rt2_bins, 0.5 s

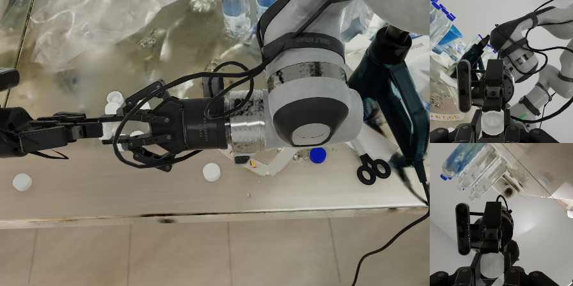R 304 205 168, 2 100 0, -71 2 -71, 29. L 306 222 172, -3 -100 0, -71 2 71, 29. Camera -17 8 700, 47 7 -88, -3 -99 -10

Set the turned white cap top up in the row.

0 126 104 125 92 139 134 255 138 155 123 161 142 118 68
